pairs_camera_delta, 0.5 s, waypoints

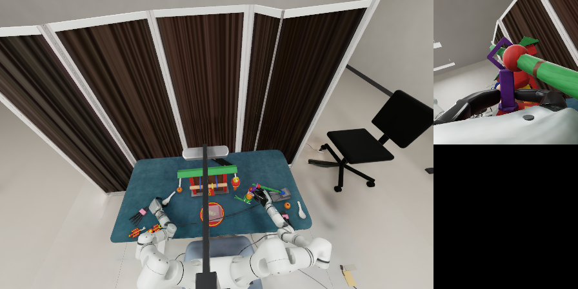R 243 310 1132, -83 -55 -7, 18 -39 91, 15, tips 3 106 104, -9 121 136, -14 82 80, -29 82 69, -48 84 66. L -400 435 1284, 42 -10 90, -84 -42 34, 55, tips -3 88 121, 13 134 140, 14 82 76, 29 81 63, 47 85 58. Camera 1255, -4 -69 -73

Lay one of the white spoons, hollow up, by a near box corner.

R: position x=+0 y=+0 z=+0 rotation rx=+0.1 ry=+0.0 rz=+0.0 grip=-15 thumb thumb_x=+0 thumb_y=+0 thumb_z=+0 index index_x=+0 index_y=-1 index_z=+0 | L: position x=+6 y=+6 z=+15 rotation rx=-0.5 ry=+0.3 rz=+0.2 grip=+7 thumb thumb_x=+0 thumb_y=+1 thumb_z=-1 middle middle_x=+0 middle_y=+0 middle_z=+0
